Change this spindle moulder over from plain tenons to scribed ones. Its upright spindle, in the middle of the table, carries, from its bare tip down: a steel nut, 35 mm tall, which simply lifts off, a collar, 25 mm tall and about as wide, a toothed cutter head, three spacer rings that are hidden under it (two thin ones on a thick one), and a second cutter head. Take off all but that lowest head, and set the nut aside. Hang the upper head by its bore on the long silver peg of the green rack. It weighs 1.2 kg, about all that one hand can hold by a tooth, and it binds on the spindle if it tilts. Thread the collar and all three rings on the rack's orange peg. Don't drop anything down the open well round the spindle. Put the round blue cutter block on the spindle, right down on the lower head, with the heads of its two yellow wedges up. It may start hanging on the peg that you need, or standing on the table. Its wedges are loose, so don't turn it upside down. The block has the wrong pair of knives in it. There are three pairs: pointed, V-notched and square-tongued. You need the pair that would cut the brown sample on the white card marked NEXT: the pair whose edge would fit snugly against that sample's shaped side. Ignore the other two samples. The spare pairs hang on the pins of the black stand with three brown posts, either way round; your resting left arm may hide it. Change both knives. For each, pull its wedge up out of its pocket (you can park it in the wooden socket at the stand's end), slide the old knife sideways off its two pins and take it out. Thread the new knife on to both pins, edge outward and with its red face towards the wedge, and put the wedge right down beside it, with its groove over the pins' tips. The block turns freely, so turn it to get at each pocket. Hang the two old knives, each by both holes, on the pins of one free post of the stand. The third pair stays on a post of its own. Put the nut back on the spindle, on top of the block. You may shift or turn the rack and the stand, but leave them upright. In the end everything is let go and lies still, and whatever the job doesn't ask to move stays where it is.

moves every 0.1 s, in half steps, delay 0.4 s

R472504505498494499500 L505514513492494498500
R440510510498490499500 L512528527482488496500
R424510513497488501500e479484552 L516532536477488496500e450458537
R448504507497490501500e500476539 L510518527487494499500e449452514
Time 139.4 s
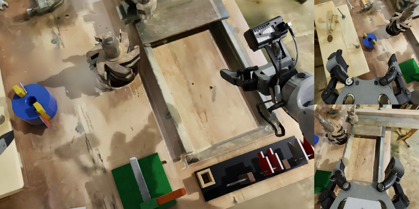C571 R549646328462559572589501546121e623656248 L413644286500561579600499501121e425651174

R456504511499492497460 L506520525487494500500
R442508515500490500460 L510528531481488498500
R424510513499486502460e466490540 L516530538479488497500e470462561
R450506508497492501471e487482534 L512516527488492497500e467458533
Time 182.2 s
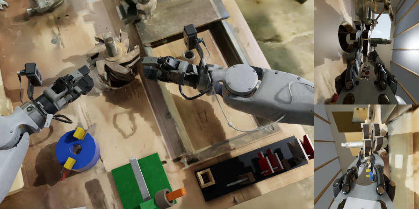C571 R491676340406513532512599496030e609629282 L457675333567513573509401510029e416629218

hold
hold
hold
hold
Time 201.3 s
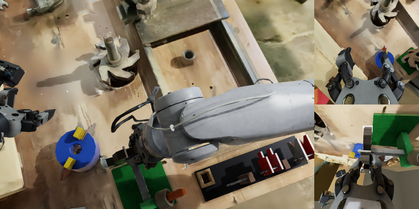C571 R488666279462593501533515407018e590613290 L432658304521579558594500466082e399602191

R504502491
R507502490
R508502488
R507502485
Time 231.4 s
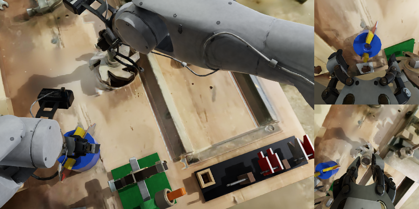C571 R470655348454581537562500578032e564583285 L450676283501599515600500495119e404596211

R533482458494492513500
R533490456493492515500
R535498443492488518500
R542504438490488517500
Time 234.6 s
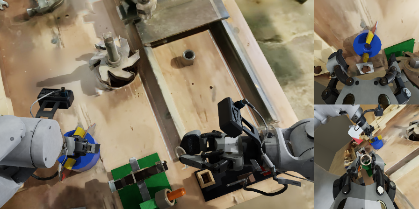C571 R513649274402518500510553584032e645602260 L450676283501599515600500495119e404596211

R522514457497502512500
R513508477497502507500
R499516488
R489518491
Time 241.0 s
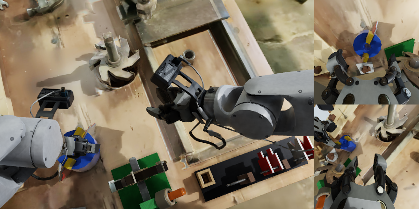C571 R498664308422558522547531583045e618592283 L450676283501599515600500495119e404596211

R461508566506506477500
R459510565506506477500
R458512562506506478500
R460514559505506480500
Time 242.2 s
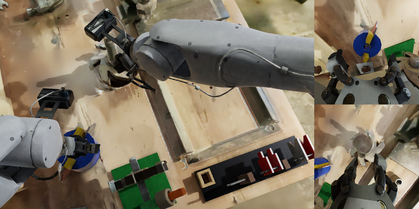C571 R476674344453581536562501579045e571592289 L450676283501599515600500495119e404596211

R488512508
R493512506
R497514503
R499510502
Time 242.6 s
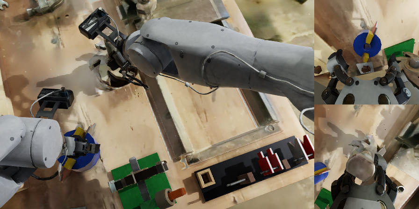C571 R472677347453581536562501578045e565596288 L450676283501599515600500495119e404596211

R497510501
R497512503
R497510503
R499506502501500498495
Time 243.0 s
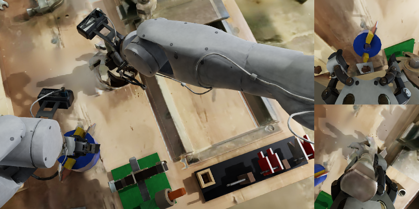C571 R471680348453581536562501578045e563599287 L450676283501599515600500495119e404596211

R499500502501500498495
R500500500500500500490
R500500500500500500490
R500500500500500500490
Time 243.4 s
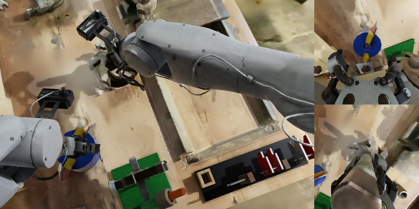C571 R470681348453581536562501578045e562600287 L450676283501599515600500495119e404596211

R502500501500500500490
R500500500500500500490
R500500500500500500495
R500500500500500500495
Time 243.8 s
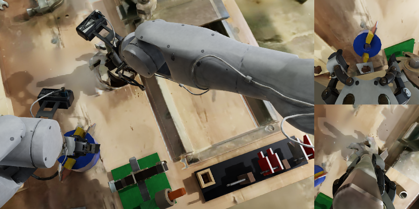C571 R470681348454581536562500578033e561600287 L450676283501599515600500495119e404596211

R500500500500500500495
R500500500500500500505
hold
hold
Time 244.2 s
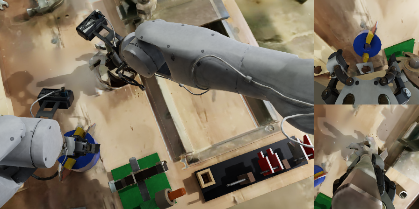C571 R470681348454581536562500578032e562600287 L450676283501599515600500495119e404596211

R500490500
R500482500
R499474502
R499472502
R499468502
R499466502
R499462502
R499462502
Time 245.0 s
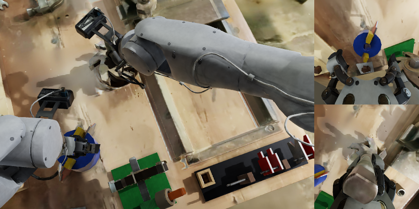C571 R470678348454581536562500579032e562598287 L450676283501599515600500495119e404596211

R499460502
R499460502
R499460502
R499460502
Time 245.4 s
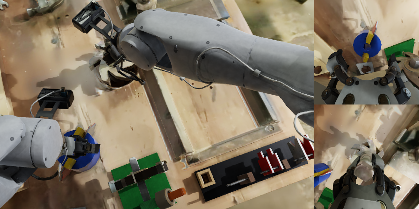C571 R470672348454581536562500579032e563595287 L450676283501599515600500495119e404596211

R500460500
R500460500
R499462502
R499462502
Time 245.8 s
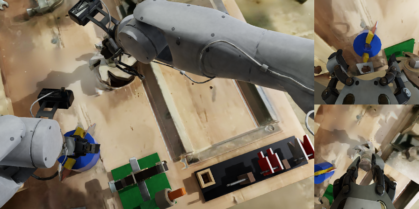C571 R470665348454581536562500579032e564591287 L450676283501599515600500495119e404596211

R499460502
R500460500
R500456500
R500452500
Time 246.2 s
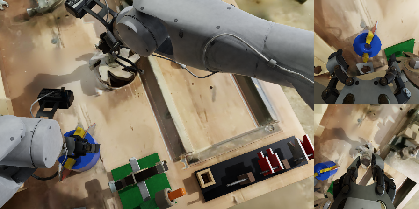C571 R470659348454581536562500579032e565587287 L450676283501599515600500495119e404596211

R514452480496498509500
R526456457491496516500
R538476445489496519500
R540490441488494521500
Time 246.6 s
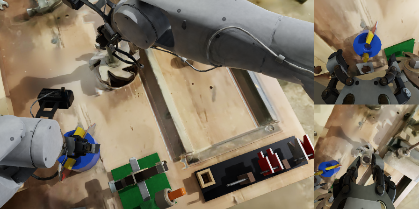C571 R470651348454581536562500579032e567583286 L450676283501599515600500495119e404596211

R543502436486494522500
R529500460491498516500
R529500460493498515500
R533500447492496518500
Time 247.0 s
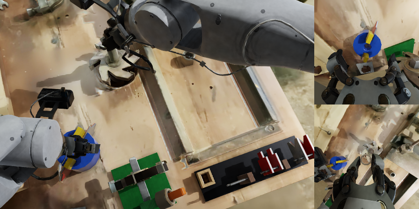C571 R474645339444578530559511580032e579579287 L450676283501599515600500495119e404596211

R543504436488494521500e588532494
R530504459492496514500e562528495
R530504459493498515500
R533500447494498519500
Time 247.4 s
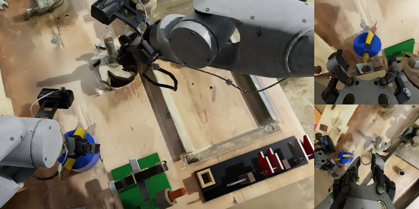C571 R480645329434572523554523581032e594581288 L450676283501599515600500495119e404596211

R543506436490496522500
R530506459493498515500
R532508460496498514500
R535502448496498518500
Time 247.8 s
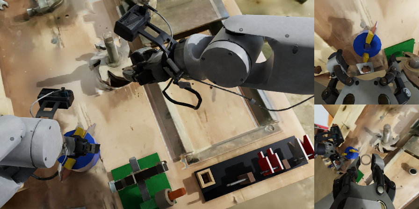C571 R486646319426564517548534581032e607586286 L450676283501599515600500495119e404596211

R544508437493498521500
R532506460493498515500
R532506460494498513500
R536502450498498519500
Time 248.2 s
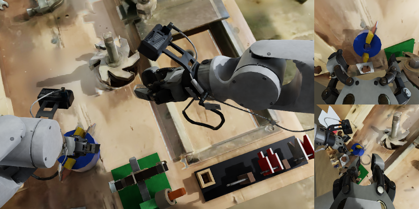C571 R492646308418555513541542581032e619591282 L450676283501599515600500495119e404596211

R544508437495498520500
R532508460494500513500
R530506459496500514500
R535504448500498520500
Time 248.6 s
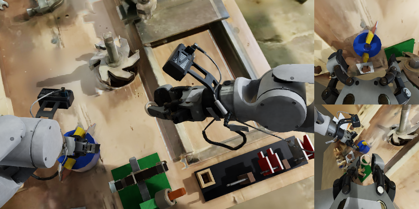C571 R499646299411545509533549581032e629595277 L450676283501599515600500495119e404596211

R544510437497498521500
R531508461497500512500
R531506461497500512500
R537502449500498520500
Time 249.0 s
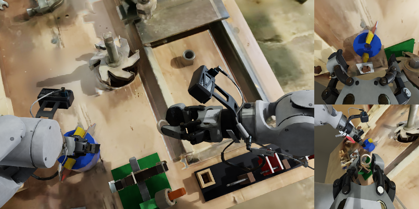C571 R505647289406534507525553581032e638600269 L450676283501599515600500495119e404596211

R543510439497498521500
R531510461497500512500
R527510460499500513500
R529506452503498517500
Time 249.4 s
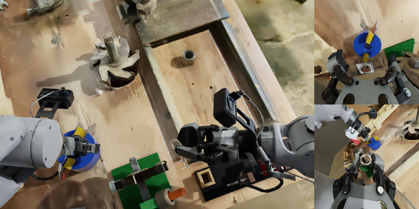C571 R512647278403522505517556581032e645604260 L450676283501599515600500495119e404596211

R530514450500498515500
R524512462499498513500
R514508480498500505500
R499516493
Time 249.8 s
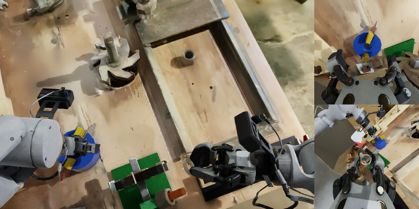C571 R517648270401512504510556582032e650606252 L450676283501599515600500495119e404596211

R490518493
R488520488
R489516491
R490514493
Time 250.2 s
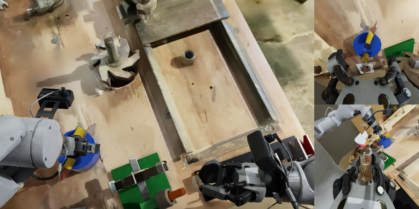C571 R522650262400503501503557582032e652607248 L450676283501599515600500495119e404596211

R492512494499498502500
R494512495
R492514494
R492512494
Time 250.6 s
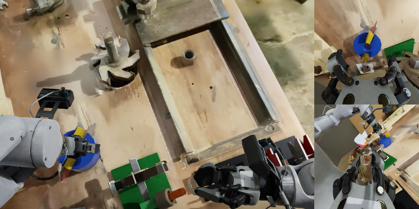C571 R519653261400503503504557582032e649608253 L450676283501599515600500495119e404596211

R495508496
R498504499
hold
hold
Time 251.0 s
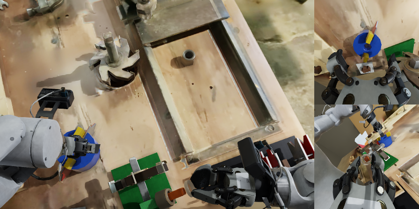C571 R518655260400502502503557582032e647609256 L450676283501599515600500495119e404596211

R496504500
R492508498502502501500
R491508496
R492508494
R489508495
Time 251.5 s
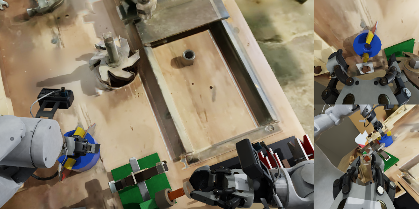C571 R517655260400502502503557582032e646609257 L450676283501599515600500495119e404596211

R489506495
R489506495
R490506498
R490506498
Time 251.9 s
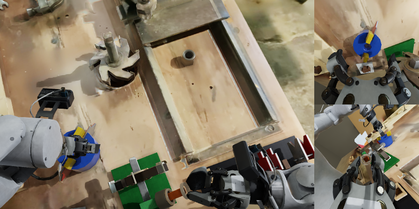C571 R516657259400502503503557582032e645610260 L450676283501599515600500495119e404596211

R490506498
R489506495
R489506495
R489506495
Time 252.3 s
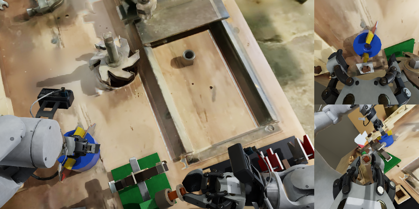C571 R514658258400502502503556582032e643612262 L450676283501599515600500495119e404596211

R488508497
R490508498
R495504498
hold
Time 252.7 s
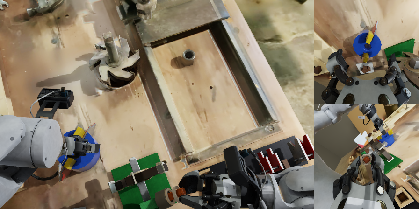C571 R512659257400502502503556582032e640613265 L450676283501599515600500495119e404596211

hold
hold
R499500502499500502515 L502520501
R499500502499500502515 L502542501
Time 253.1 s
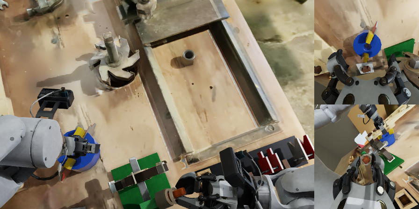C571 R511660257400502502503557582032e638614267 L450676283501599515600500495119e404596211

R500500500500500500511 L500554496499502502500
L500550496
L501544498
L501542498
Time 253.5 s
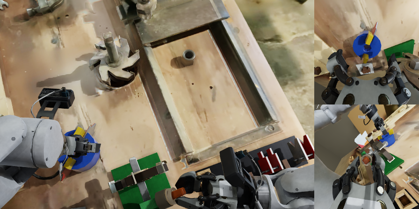C571 R510660257400501502503557582040e638614267 L450678284501599516600500495119e404597212

L499528497498500499477
L499512497498500499477
L500502500500500500485
L501502498500500500490
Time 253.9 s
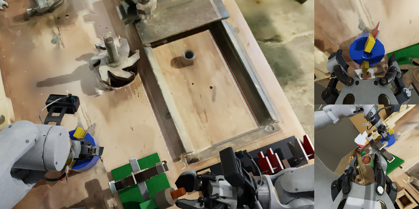C571 R510660257400501502503557582046e638614267 L450687284501599516600500494119e405600213

L501502498500500500490
L500502500500500500490
R524486511
R547470522
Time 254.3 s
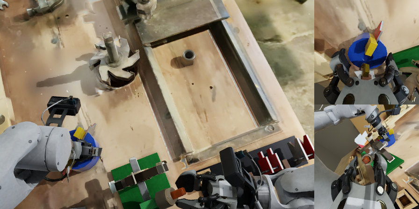C571 R510660257400501502503557582046e639614266 L450689284501599516600500494108e405601213

R558464531
R538476551509500489500
R520488566519496478500
R502490573525494474494
R492498571527494475494
R486502568525494474493 L500500509500512500490
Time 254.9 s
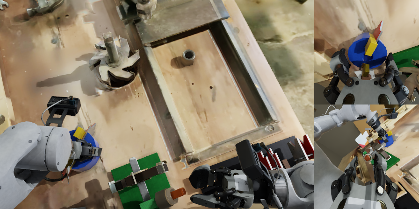C571 R518656260400503500502557582046e647609257 L450689284501599516600500494108e405601213

R484504563523492473500 L501498518500522500490
R482504562525490474495 L499498526500530500490
R482504562526490472500 L496498533500534500490
R482504562524492471495 L494498537502534501490e511508520
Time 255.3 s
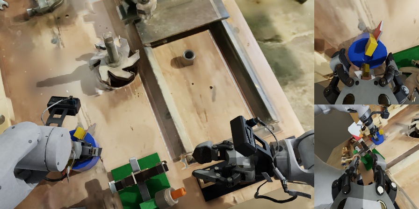C571 R519656273403522498508543590040e648605255 L450689284501599516600500492108e405601214

R500500500500500500500 L500500500500500500490
R500500500500500500500 L500500500500500500490
R505512504502500492500 L508502486495518498492
R495496515 L501494498498508499493
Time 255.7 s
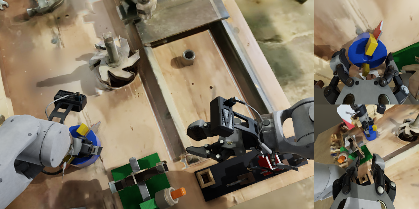C571 R517658285409542497509526596035e644602262 L451689287505599515597499474107e406601215

L498492499500506500493
L499494497
L500494500500500500504
L499494502
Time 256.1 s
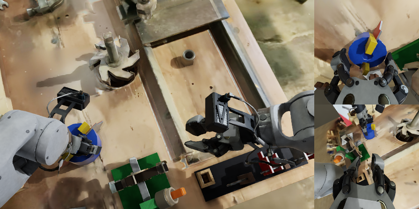C571 R516658286410545498510524597032e643601263 L451688288505599515596499471104e406602216

L499496502
L498496504
L498496504
L499494502
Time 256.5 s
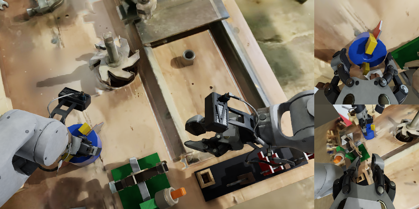C571 R516658286411545498510524597032e643601263 L451688287506599514595499468104e406602215

L499492502
L500494509500518500500
L500498515500534500500
L500500500500500500500
L500500500500500500500
L503502499498512499500
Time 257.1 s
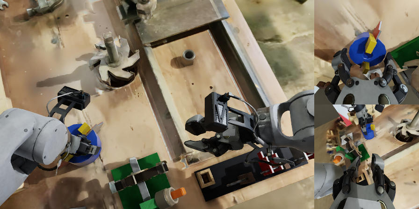C571 R516658286411545498510524597032e643601264 L451687288507599514594498466099e406601216

hold
hold
L499504497
L499504497
